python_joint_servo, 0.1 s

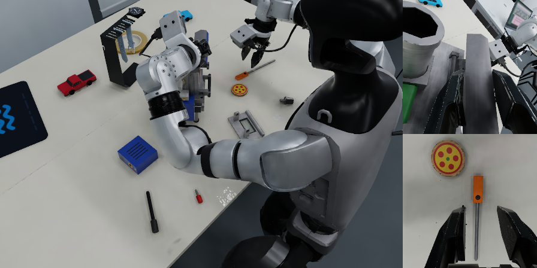R joints -67 -61 54 37 11 14 75, 333 -245 54, 8 26 -96, 97 -25 1, 35. L joints -71 28 -10 12 -94 76 17, 347 -44 213, 34 -84 -41, -66 -53 54, 28. Camera -78 437 711, 40 -46 -79, -75 -66 0
right.servo_j([-1.163, -1.058, 0.951, 0.651, 0.187, 0.245, 1.314])
right.gripper.move(0.035)
left.servo_j([-1.243, 0.486, -0.169, 0.217, -1.635, 1.325, 0.299])
left.gripper.move(0.028)

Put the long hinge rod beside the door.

right.gripper.move(0.036)
left.servo_j([-1.233, 0.487, -0.221, 0.068, -1.564, 1.316, 0.365])
left.gripper.move(0.000)
